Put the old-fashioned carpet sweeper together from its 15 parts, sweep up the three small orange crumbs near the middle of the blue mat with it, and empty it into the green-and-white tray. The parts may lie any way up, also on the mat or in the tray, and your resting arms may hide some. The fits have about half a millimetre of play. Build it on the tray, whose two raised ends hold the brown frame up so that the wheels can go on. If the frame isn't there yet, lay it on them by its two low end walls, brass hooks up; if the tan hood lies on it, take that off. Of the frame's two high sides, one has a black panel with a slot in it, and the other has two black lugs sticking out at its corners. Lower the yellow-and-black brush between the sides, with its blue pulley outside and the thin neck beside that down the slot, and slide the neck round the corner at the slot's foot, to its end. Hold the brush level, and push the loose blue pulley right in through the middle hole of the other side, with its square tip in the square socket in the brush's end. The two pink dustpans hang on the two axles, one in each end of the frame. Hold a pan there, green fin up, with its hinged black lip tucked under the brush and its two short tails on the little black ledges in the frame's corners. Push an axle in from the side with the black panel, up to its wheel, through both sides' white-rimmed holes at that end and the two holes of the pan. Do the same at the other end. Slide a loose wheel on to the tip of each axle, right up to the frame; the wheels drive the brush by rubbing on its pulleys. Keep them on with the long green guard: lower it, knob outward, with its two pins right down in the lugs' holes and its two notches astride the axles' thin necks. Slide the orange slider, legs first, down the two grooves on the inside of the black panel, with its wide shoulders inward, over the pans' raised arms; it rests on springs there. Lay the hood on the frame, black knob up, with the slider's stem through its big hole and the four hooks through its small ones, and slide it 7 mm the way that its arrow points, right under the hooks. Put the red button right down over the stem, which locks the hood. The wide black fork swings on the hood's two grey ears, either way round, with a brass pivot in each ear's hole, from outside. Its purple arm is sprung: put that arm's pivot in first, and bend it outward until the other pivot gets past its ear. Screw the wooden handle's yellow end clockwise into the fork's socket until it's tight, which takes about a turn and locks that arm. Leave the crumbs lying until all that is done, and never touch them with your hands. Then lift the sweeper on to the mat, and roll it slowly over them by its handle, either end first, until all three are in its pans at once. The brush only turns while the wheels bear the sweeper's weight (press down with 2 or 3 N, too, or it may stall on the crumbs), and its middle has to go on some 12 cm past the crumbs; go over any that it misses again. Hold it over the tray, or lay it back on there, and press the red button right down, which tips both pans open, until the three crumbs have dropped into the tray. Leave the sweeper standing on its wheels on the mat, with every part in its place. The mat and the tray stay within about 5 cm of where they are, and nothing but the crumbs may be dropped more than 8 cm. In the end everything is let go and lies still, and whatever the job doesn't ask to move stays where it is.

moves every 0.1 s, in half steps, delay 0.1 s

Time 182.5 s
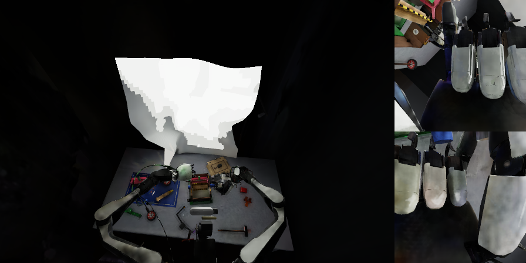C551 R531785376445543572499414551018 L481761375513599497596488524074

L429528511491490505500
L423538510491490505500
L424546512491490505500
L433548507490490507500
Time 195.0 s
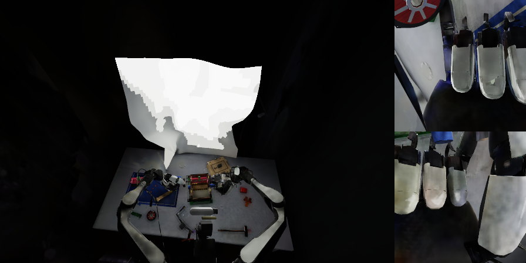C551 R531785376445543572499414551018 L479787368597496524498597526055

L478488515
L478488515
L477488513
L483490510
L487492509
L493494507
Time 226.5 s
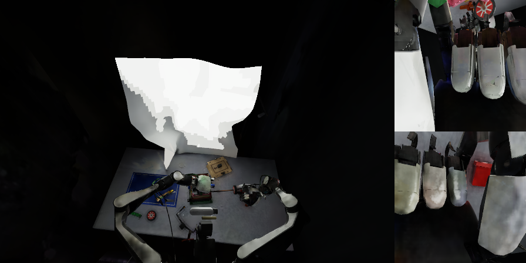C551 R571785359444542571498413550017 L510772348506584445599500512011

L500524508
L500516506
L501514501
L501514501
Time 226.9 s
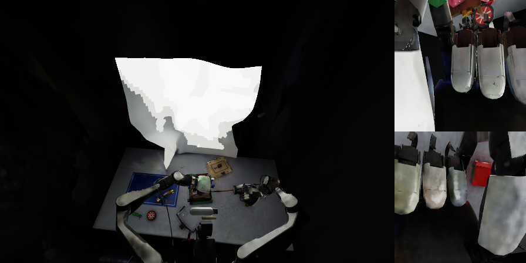C551 R571785359444542571498413550017 L510775349506584446599500512011

L500516500
L501514499
L502514496
L500514497
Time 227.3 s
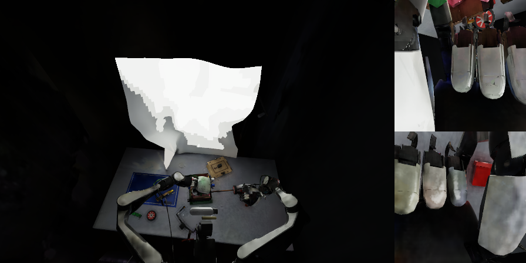C551 R571785359444542571498413550017 L510778349506584446599500512011

L501508499
hold
hold
hold
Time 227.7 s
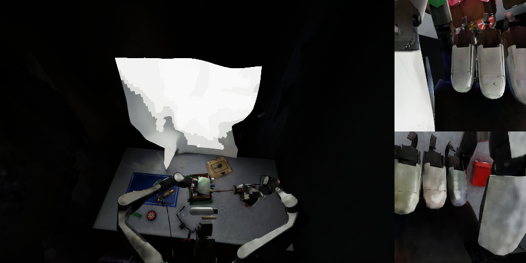C551 R571785359444542571498413550017 L510780349506584446599500512011

L500496500
L500494500500496500493
hold
hold
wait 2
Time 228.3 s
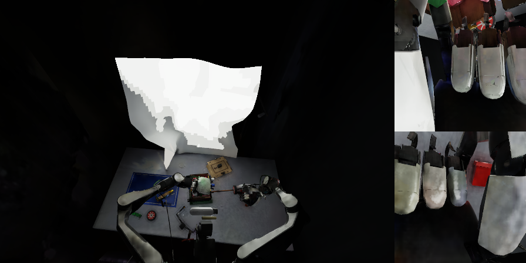C551 R571785359444542571498413550017 L510780349507584446599501513011

R494500500
R490500501499500499490
R487500501
R484498501
R483500499
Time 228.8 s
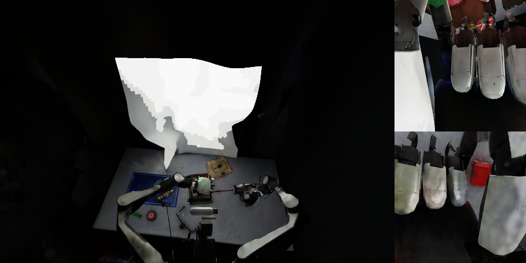C551 R571785359445543571497413550017 L510780349507584446599501513011

R482500498
R489500499
R494500500
hold
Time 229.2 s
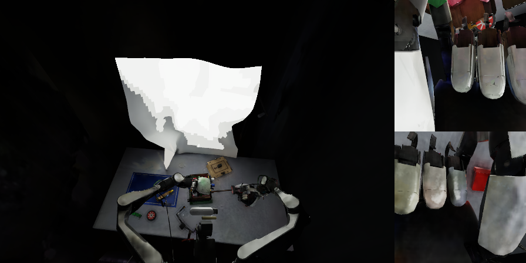C551 R569785359445543572497413550017 L510780349507584446599501513011

hold
L501502501
R497500500 L501506501500502500493
L500506500
R496500498 L499506496
R496500498 L499502496
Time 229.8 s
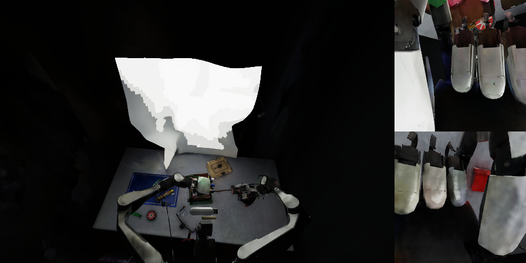C551 R568785359445543572498413550017 L510780349507584446599500513011

R497500500 L499498496
R497500500 L499498499
L499498501
R497500500 L500500503
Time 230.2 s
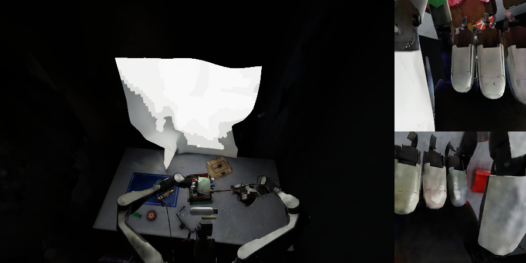C551 R568785359445543571498413550017 L510779348507584446599500513011

R496500501 L501502504
L500504500
R497500500 L499504499
R497500500 L499504499
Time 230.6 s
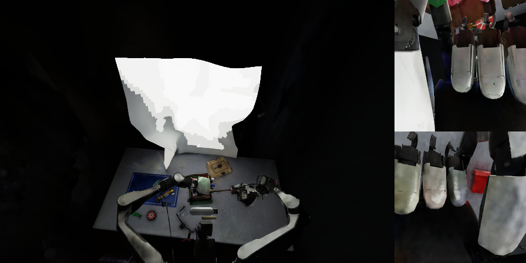C551 R567785359445543572497413550017 L510779349507584446599500513011

L499504499
L499504499
L497504500
L499504499
L499502499
R485500498
R468500497
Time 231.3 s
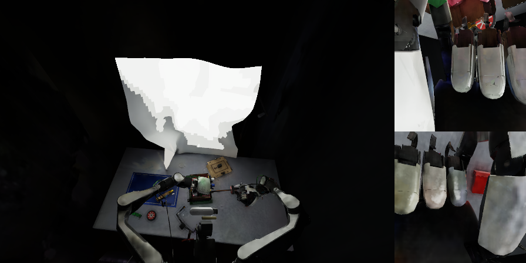C551 R567785359445543571497413550017 L510779349507584446599500513011

R455500495
R448500493500496503490
R449500492
R449498492
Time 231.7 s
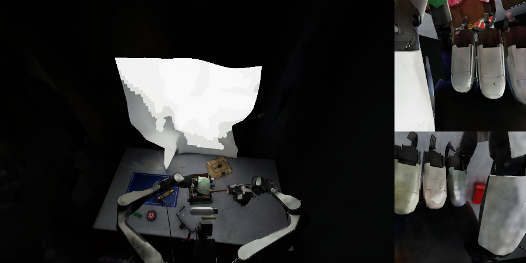C551 R560785358445543572497413550017 L510780349507584445599500513011

R452498492
R452498492
R452498492
R455498492
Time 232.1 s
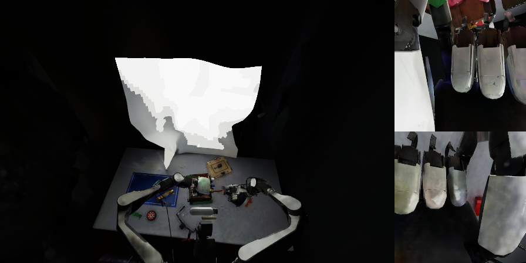C551 R551785358445543571497413550017 L510780349507584445599500513011

R468498494
R473498494
R478500496
R479500495
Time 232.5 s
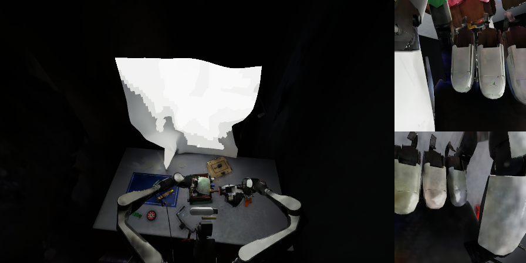C551 R547785357445543571497413550017 L510780349507584445599500513011

R480500496
R482500498
R485498498
R486500496
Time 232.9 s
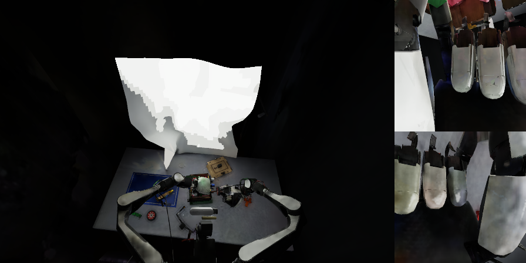C551 R543785357444543571497413550017 L510780348507584445599500513011

R483500496
R486500496
R487500498
R489500497
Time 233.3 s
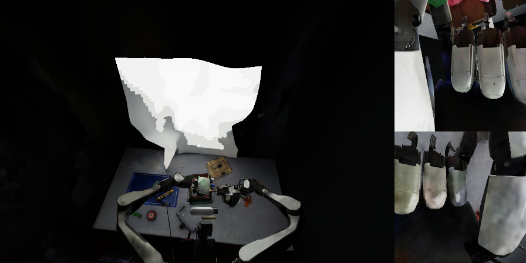C551 R543785357445543571496413550017 L510780348507584445599501513011

R489500497
R490500498
R490500498
R490500498
R490500498
R493500498
R493500498
R496500498
R496500498
hold
L501502501
R496500498 L503502503
R496500498 L503502500
R496500498 L501504499
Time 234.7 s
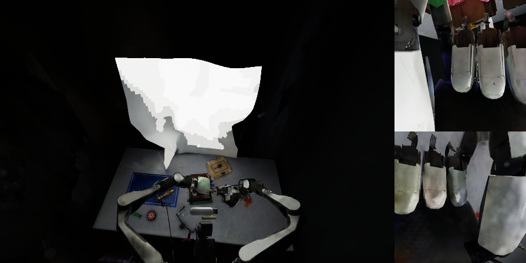C551 R542785357445543571496413550017 L509780349507583445599501513011

R494500500 L503500497
R494500500 L503494497
R494500500 L503494500
R496500498 L501494501
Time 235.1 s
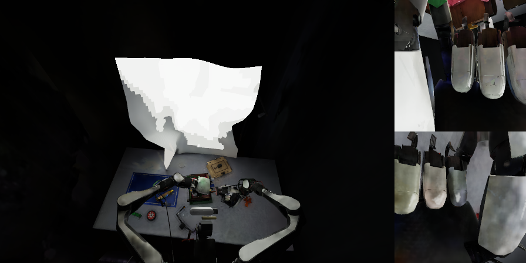C551 R541785357445543571497413550017 L509780349506584446599501513011

R496500498 L503498503
R496500498 L504500504
L503502500
R496500498 L503502497
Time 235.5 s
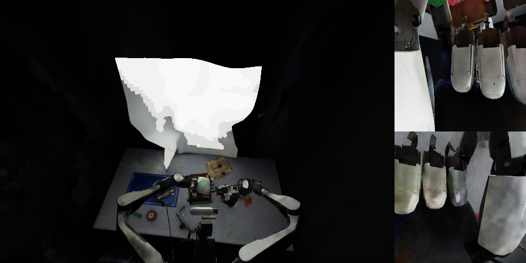C551 R541785357445543571497413550017 L509780349506583445599501513011

R496500498
R496500498
R506500500
R514500504
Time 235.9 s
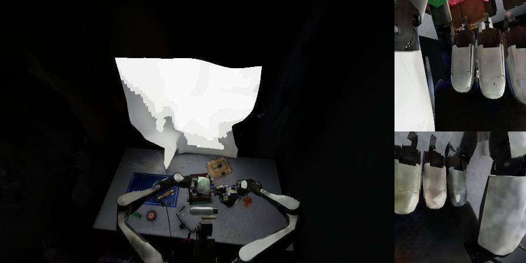C551 R538785356443542571498413550017 L509780349506584446599501513011

R514500504
R515500502
R514500504
R514500504
R511500501
R508502500
R507502502
R504500502
R504500502
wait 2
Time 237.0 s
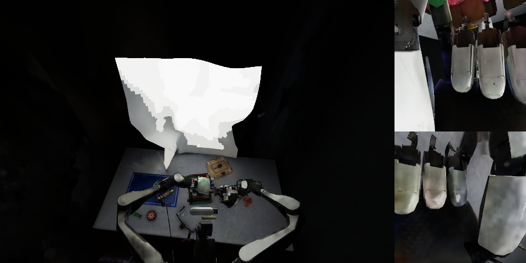C551 R539785356443543571497413550017 L509780349507584446599501513011

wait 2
R493500501
R487502501
R482502498
R480502499
R482500498
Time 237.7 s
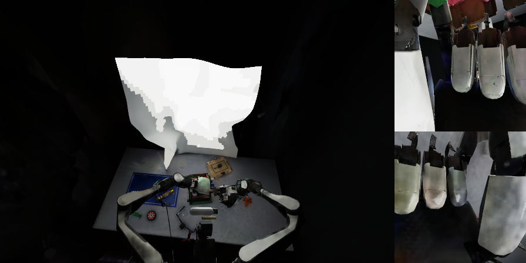C551 R538785356444543571497413550017 L509780349507584446599501513011

R482500498
R479500498
R482500498
R487500498
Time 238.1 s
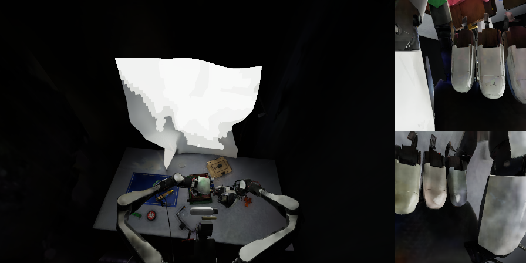C551 R536785356444543571497413550017 L509780349507584446599501513011

R492500500
R492500500
R492500500
R493500498
R494500500
R496502498
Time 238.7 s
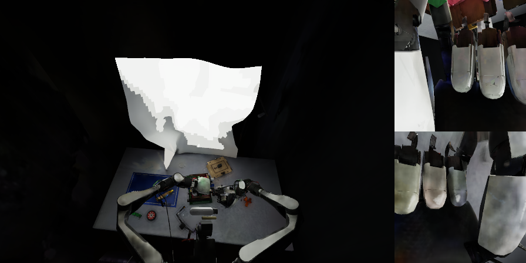C551 R535785356444543571497413550017 L509780349507584446599501513011

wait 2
R493500498
R489500499497498500490
R486500499
R486500499
R493500498
hold
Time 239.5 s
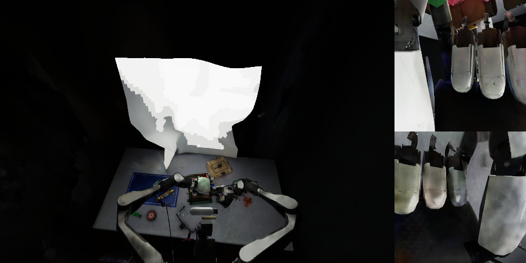C551 R533785356444544570497414551017 L509780349507584446599501513011

hold
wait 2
L500500500500500500517
L500500500500500500517
L500500500500500500513
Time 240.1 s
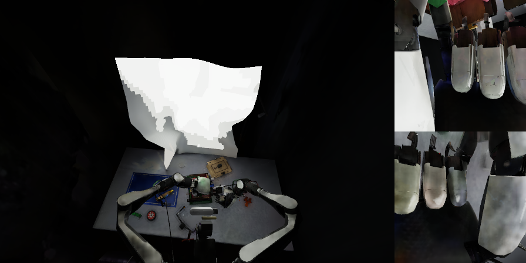C551 R533785356444544570497414551017 L509780348507583445599501513013

L499500501500500500508
L496500504500498500506
L496500504500498500505
L496500504501500501505
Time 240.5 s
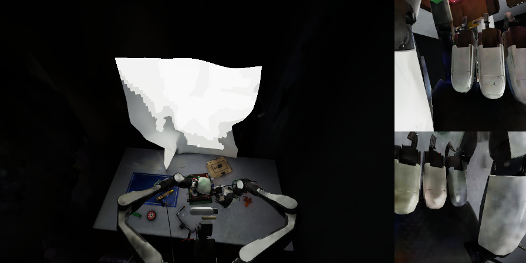C551 R532785356444544570497414551017 L510780348507583445599500513018

L497500503501500501505
hold
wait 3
L498466486
L494432470
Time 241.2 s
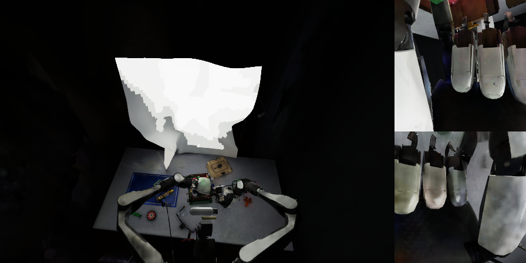C551 R532785356443544570497414551017 L509779348506583445599502513018

L470444467500498497540
L445476472502496496540
L429502475497494500540
L420514478494490503538
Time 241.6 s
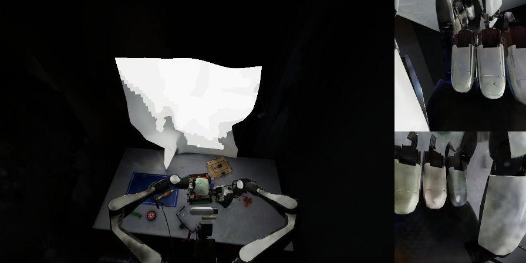C551 R532785356443544570497414551017 L505771342509583445599499514045

L420518478496490501529
L422520476496492501520
L419522476493490501512
L419522476493490501507
